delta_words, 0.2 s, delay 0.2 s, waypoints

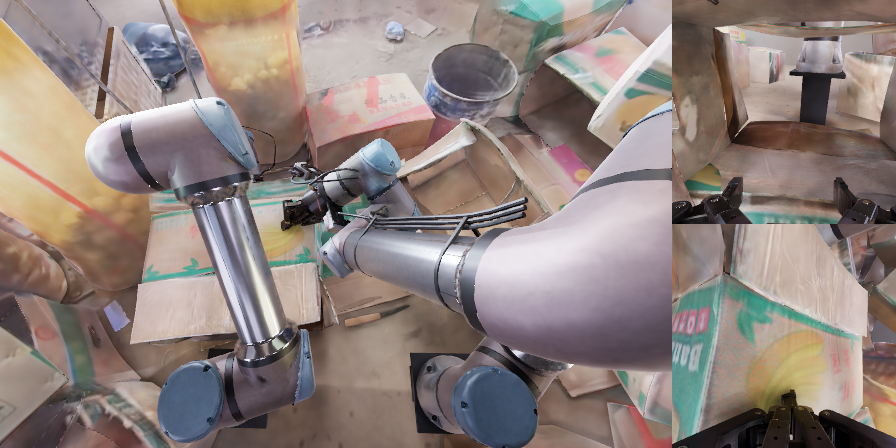R -140 624 295, -74 66 -15, -64 -75 -13, 0. L -250 807 361, 23 42 -88, -97 1 -25, 88. Camera 941, -2 90 43, 100 2 0

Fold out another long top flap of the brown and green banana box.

R right 0 tipright 1 close 1 L left 2 down 3 tipaway 1 cw 1 close 1
